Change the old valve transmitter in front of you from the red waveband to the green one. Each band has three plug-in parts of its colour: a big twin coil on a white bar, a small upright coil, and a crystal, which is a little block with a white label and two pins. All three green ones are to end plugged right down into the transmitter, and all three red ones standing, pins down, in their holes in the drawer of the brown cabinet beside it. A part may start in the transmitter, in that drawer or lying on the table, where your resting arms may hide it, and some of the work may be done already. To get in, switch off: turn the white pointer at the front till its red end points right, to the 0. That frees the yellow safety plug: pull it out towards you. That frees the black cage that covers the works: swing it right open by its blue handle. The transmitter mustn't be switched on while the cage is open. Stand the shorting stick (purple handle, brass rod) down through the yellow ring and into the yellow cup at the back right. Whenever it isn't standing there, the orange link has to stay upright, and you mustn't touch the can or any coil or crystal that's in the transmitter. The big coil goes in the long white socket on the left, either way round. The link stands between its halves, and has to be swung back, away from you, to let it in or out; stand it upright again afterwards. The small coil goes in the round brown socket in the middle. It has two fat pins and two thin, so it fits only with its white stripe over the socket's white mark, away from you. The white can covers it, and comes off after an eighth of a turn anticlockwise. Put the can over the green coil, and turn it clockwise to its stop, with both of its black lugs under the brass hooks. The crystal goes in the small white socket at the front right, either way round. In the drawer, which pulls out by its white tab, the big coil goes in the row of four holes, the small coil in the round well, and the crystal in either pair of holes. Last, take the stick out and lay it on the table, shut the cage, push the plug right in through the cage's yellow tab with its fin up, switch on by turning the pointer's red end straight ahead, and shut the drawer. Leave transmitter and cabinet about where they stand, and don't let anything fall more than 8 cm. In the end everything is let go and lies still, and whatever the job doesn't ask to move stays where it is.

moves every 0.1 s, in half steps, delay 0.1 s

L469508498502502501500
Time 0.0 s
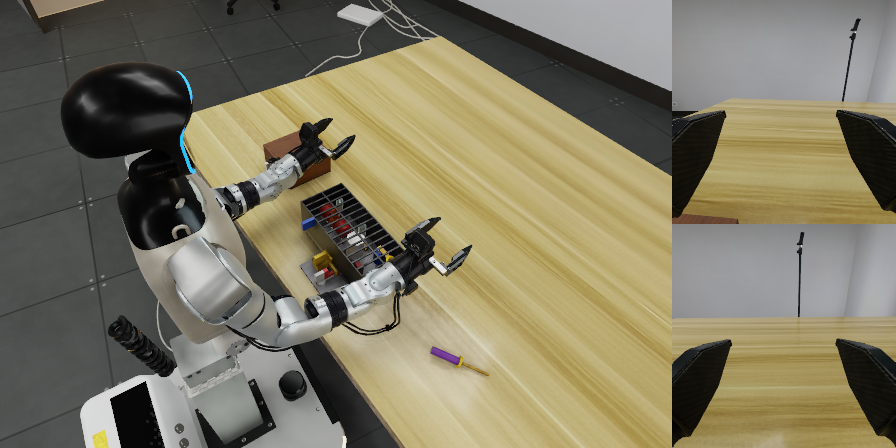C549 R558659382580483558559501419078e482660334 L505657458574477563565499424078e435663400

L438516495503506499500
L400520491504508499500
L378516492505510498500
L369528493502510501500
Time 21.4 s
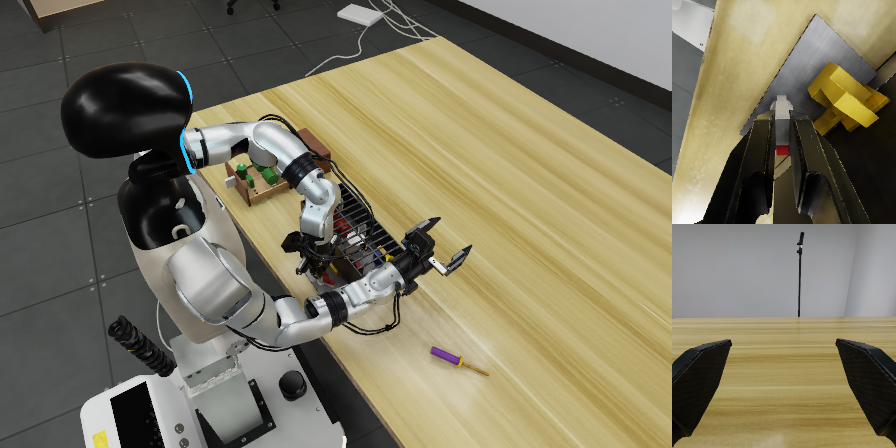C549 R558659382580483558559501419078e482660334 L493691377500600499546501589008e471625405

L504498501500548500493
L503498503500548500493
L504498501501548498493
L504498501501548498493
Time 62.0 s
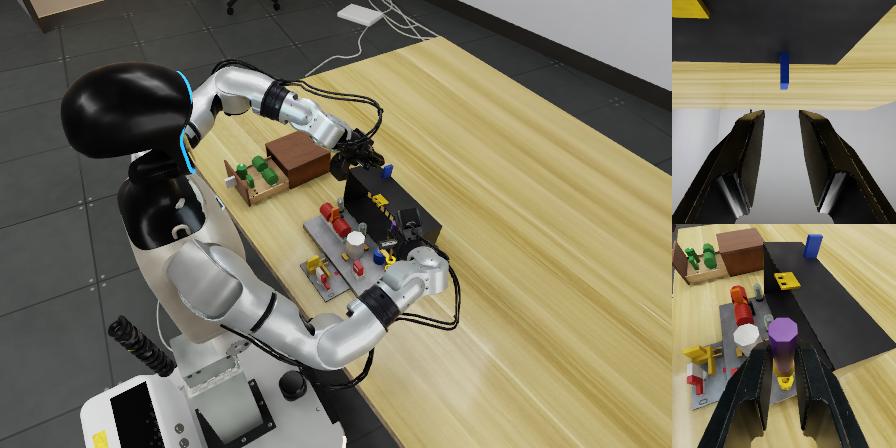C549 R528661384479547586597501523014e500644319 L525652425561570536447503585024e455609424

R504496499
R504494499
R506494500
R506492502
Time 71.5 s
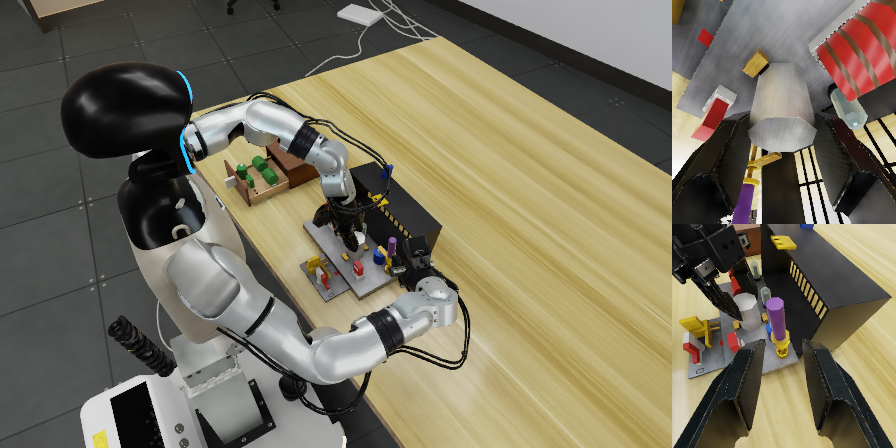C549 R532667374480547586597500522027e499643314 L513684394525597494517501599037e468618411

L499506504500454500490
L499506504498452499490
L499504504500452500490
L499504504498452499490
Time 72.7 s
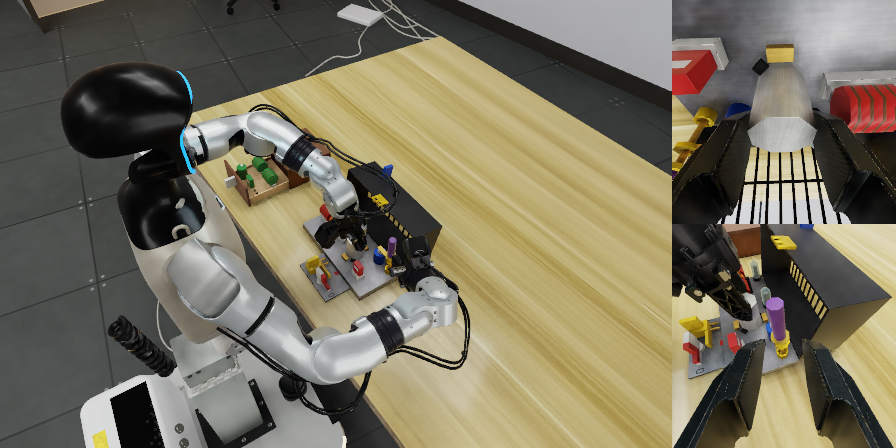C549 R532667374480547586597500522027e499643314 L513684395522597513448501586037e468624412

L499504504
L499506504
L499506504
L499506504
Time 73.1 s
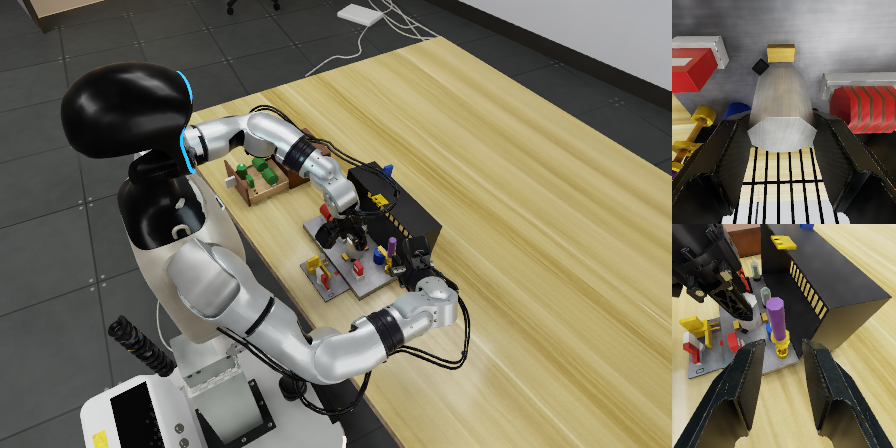C549 R532667374480547586597500522027e499643314 L513684394522597513448500585037e468624412

L499506504
L498506506
L498506506
L499506504
L499506504
L498506506
L499506504
L499504504
L499494504
L499484504
L499474504
L501464503
L501450503
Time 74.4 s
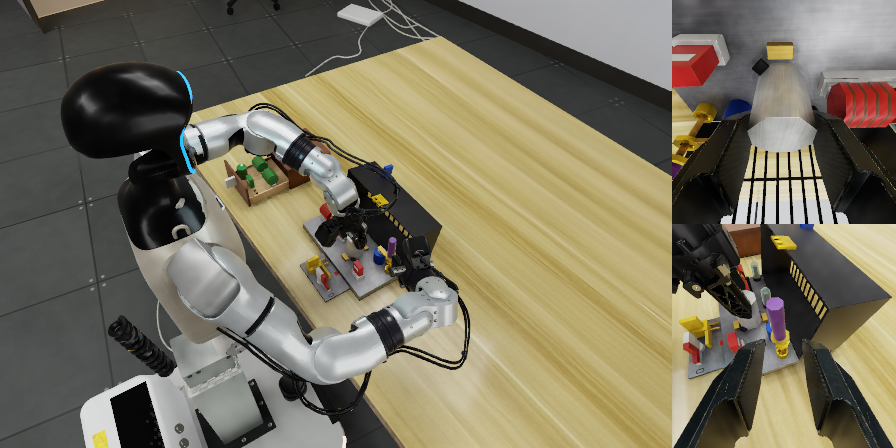C549 R532667374480547586597500522027e499643314 L513682395522597513447500585037e467622412

L502438501
L501430496
L500430494
L490436518494488500490
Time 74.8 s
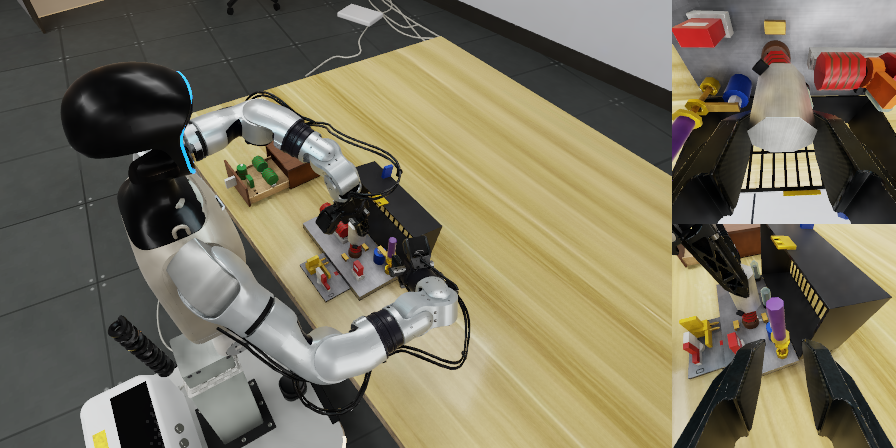C549 R532667374480547586597500522027e499643314 L514671396522596515446499584037e466617415

L481442542490478499490
L467444577488466498490
L459444594487462495490
L444466606492462497490
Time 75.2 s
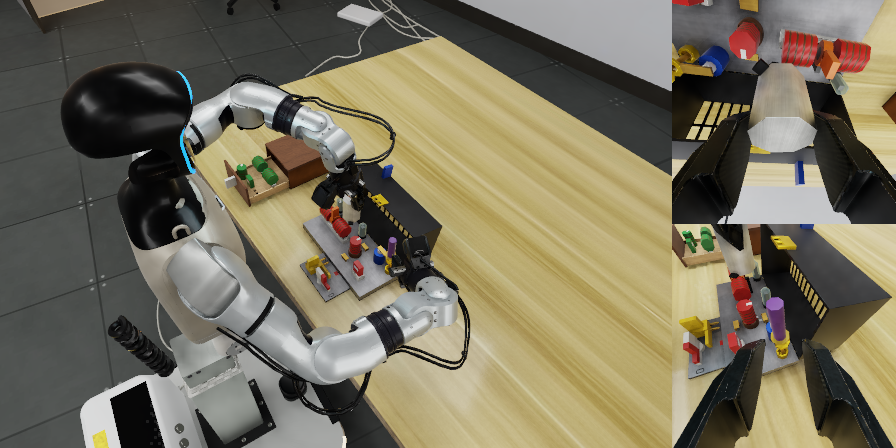C549 R532667374480547586597500522027e499643314 L509662410520597515430503572037e458613421

L434490606496468499490
L426528597501474503490
L426550593505478504490
L435578571507484505490
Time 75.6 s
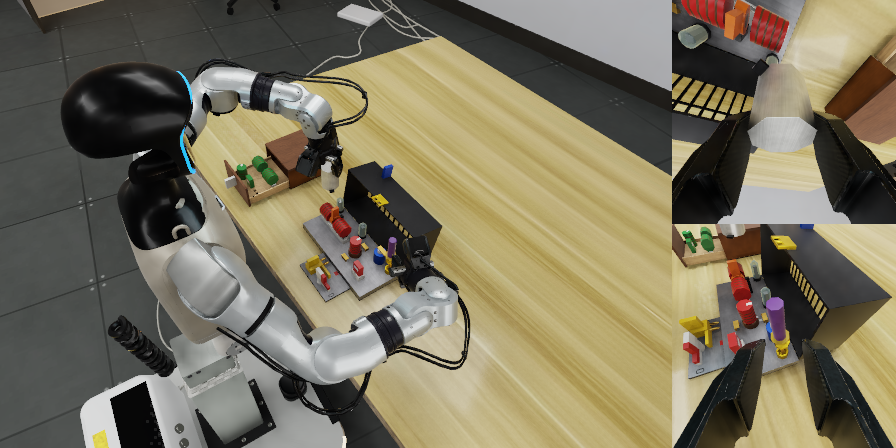C549 R532667374480547586597500522027e499643314 L496665429515597518417502556037e446613429

L442592556506486502490
L462584531504492499490
L473564522505494498490
L490542509
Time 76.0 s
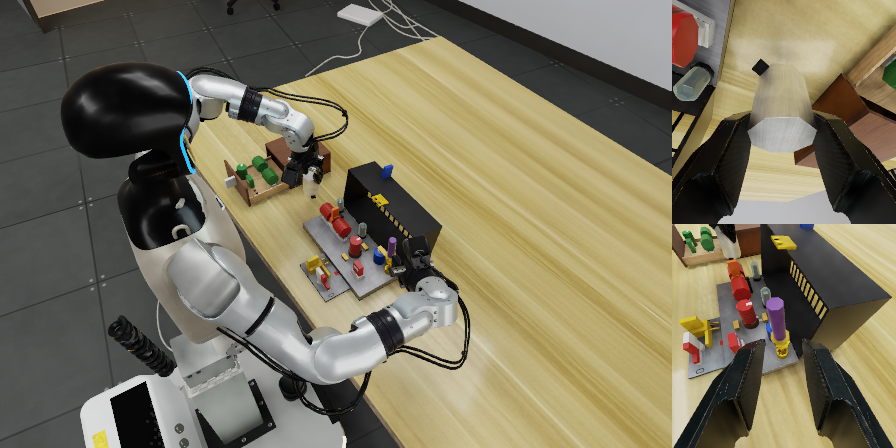C549 R532667374480547586597500522027e499643314 L487679437512597521413500550037e440618431

L497534503
L502518501
L502508501
hold
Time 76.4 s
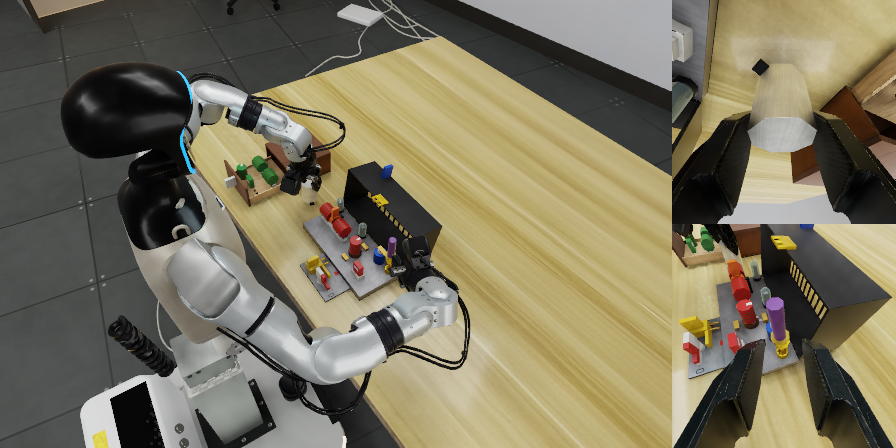C549 R532667374480547586597500522027e499643314 L487684437512597522413500550037e440620431

hold
hold
L500508500
L500514500
L500516500
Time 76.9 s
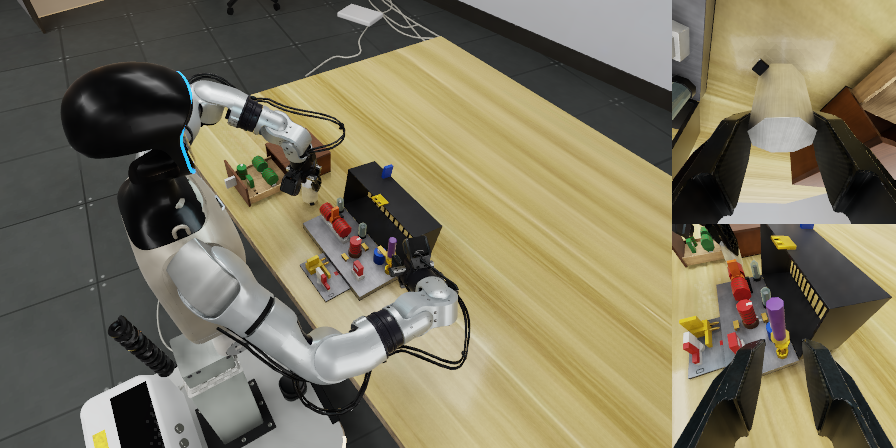C549 R532667374480547586597500522027e499643314 L487685437513597522413500550037e440621431

L499516502
L499510502
L502512501
L502514501
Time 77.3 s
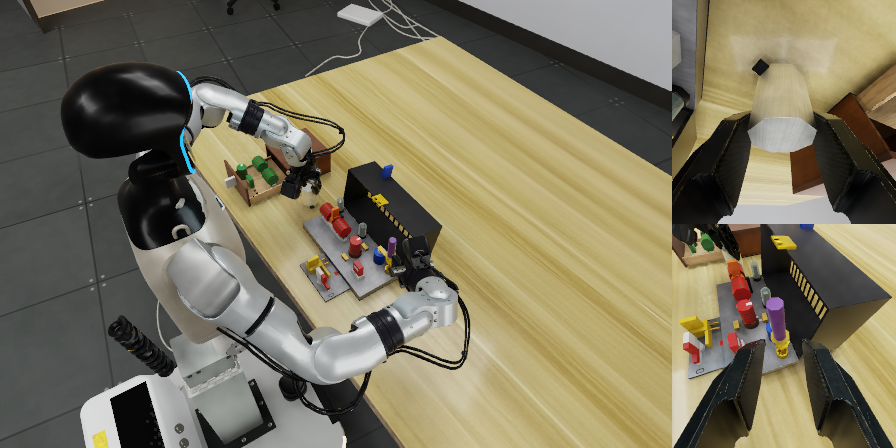C549 R532667374480547586597500522027e499643314 L487687437513597522413500550037e441622431

L500514500
L499506502
L497504501
L497504501
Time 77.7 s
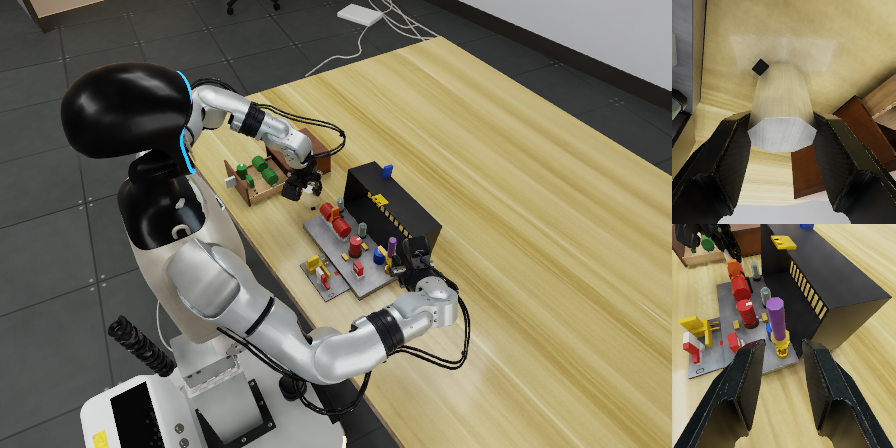C549 R532667374480547586597500522027e499643314 L487688437513597522413500550037e441623431

L498504499
L496502499
L496502499
L496504499
L496504499
L496502499
L496504499
L496504499
L496502499
L496502499
R490502475509498486500 L496504499499500502514
R482506449518496472500 L496504499499500502514
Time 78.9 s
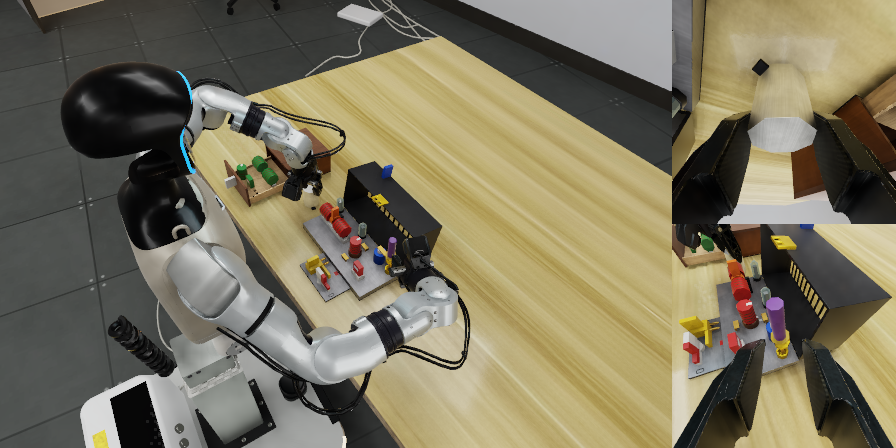C549 R531668373480546586597499523027e496644311 L487688437513597522413501549037e441622431

R466500421529496453500 L493490495499500502513
R461488412535498442500 L494474492
R465478424529500447500 L493450485
R475472445524500455500 L495434479
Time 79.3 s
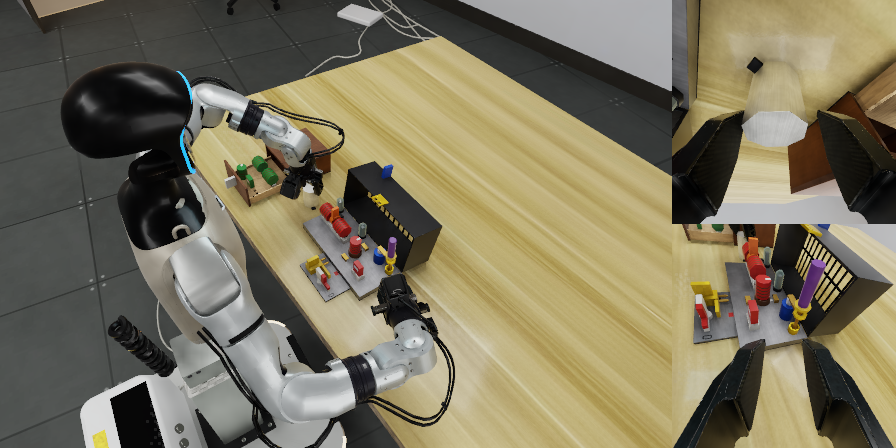C549 R524671357490537592593471521027e487648301 L486685437513596524413499550050e440621431

R489478471515500474500 L493438478
R496488486508502488500 L495448477
R499494496 L519464462488486498500
R499500496 L542470447480470497500
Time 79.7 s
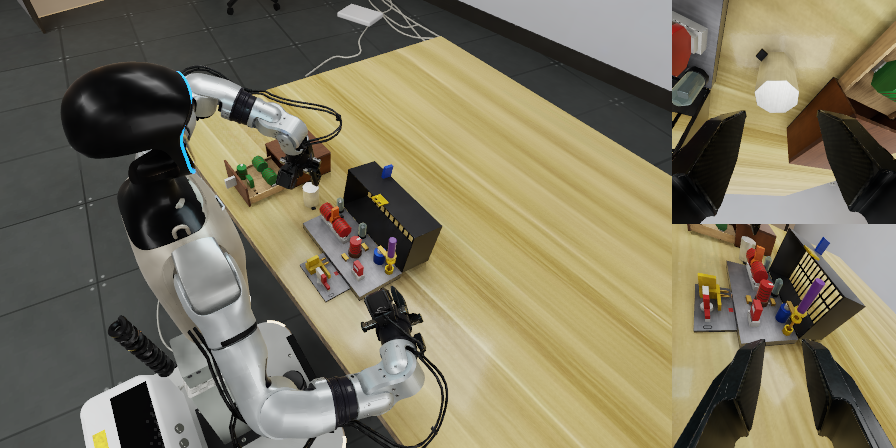C549 R523668354494532594589459519027e482648297 L485675435512596523412499548050e440617431

L565470421469448498500
R499500496 L573462411463432498500
L572468391458424500500
L562476382457422502500
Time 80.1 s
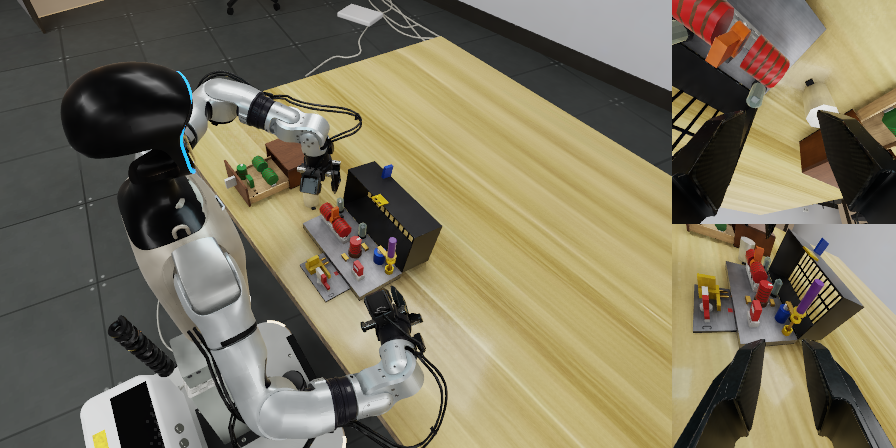C549 R523668355494532594589459520027e482648297 L498671419509599508402508517050e451619427

R499502496 L557498374457424502490
R499502496 L554512375458422498490
L549524384465426498485
L542530392468428500490
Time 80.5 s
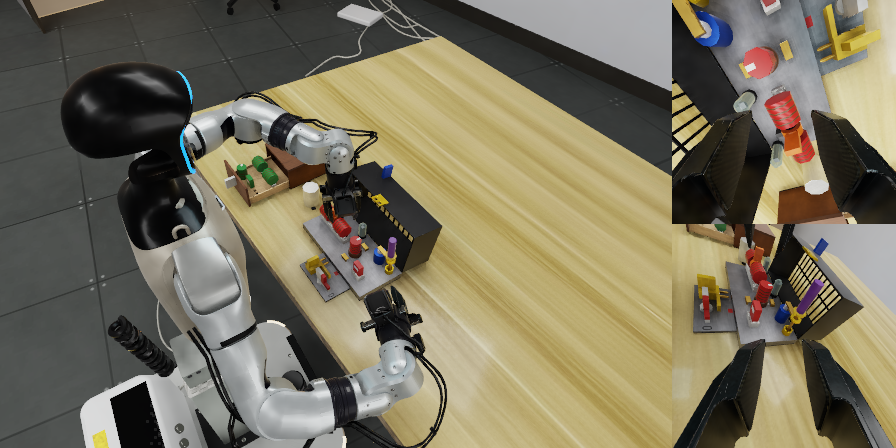C549 R523668354495532595589459519027e482648297 L508674396510599487404506473037e463624417

L530526419478442501492
L518522441484454503500
L510510472491474501500
L505504487496488501500
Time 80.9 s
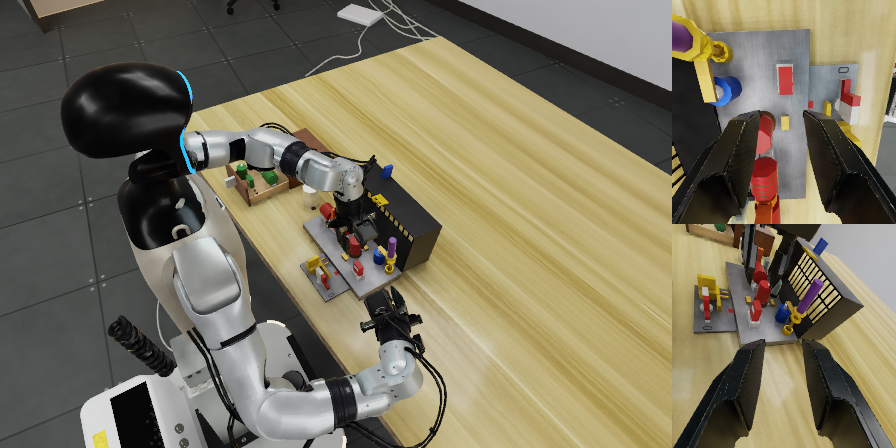C549 R523668354495532595589459519027e482648297 L511678383513597480415501447030e468630409

hold
L499498496
L498496493
L498496493
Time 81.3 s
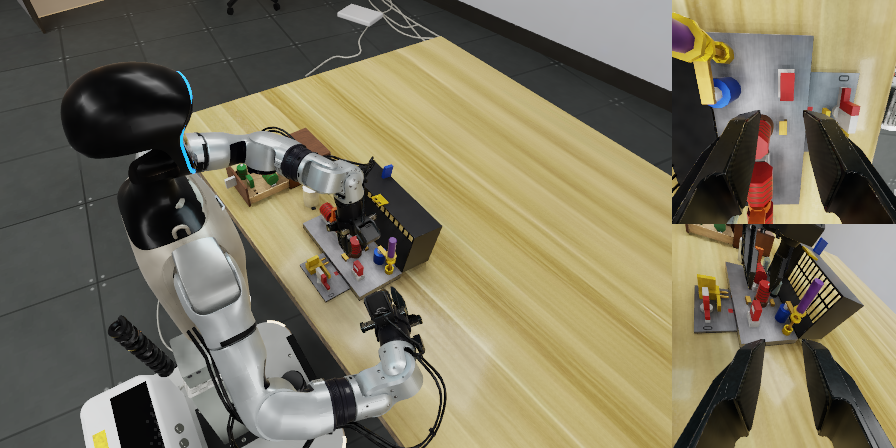C549 R523668354495532595590460519027e482648297 L512678384514597481417501444030e468631408

L498496493
L500498494
L500498494
L500498494
L500498494
L500498494
L500498494
L501506484498504499494
L502516475497504501494
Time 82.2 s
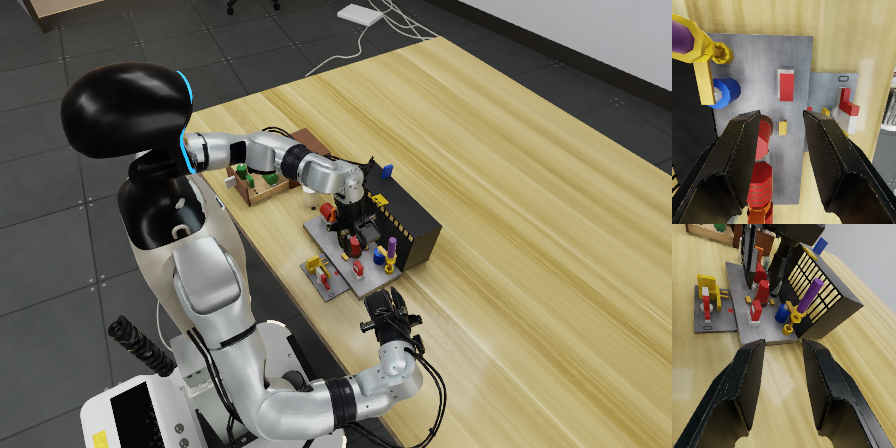C549 R523668354495532595590460519027e482648297 L512679384514597481417501445028e468632407

L503526478
L504528489
L504526495
L503516497
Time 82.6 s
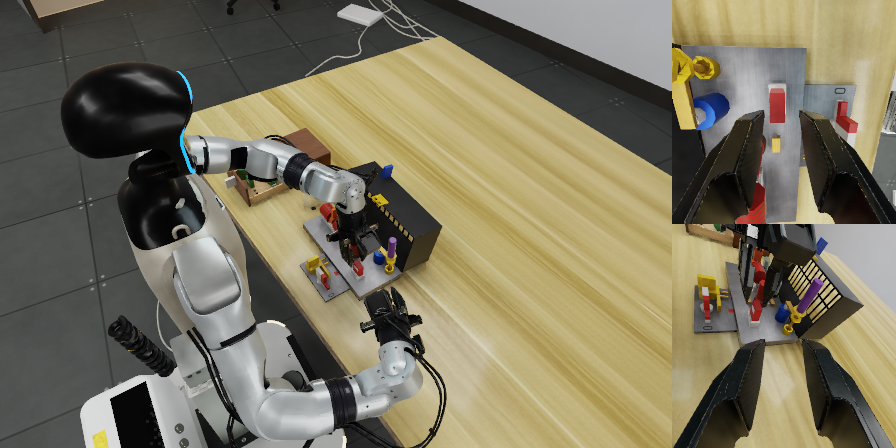C549 R523668354495532595590460519027e482648297 L512683380512597478416498445024e469633405

L503514497
L503514497
L504516495
L503516497
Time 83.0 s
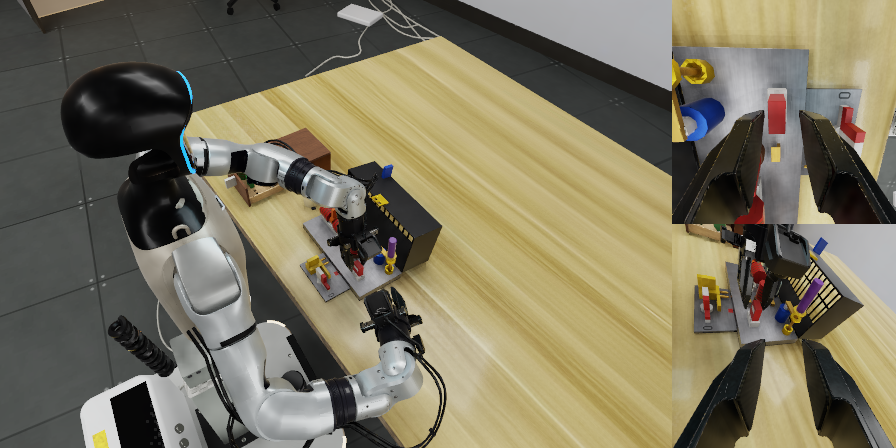C549 R523668354495532595590460519027e482648297 L512686380512597478416498445024e469635404

L503518497
L503512497
L503506499501504498476
L500502500501502498476
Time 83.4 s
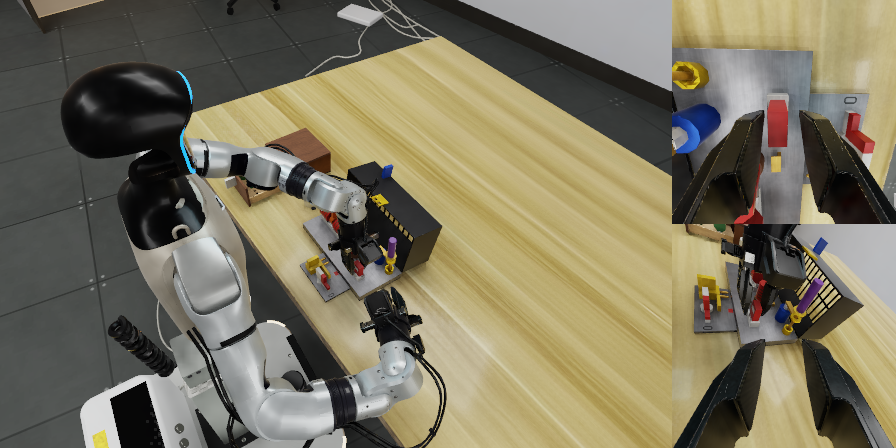C549 R523668354495532595590460519027e482648297 L513688380513597478416499445012e469636403

L499500497501504498489
L499500497503502499491
L499500497502502501491
L498500499500502500491
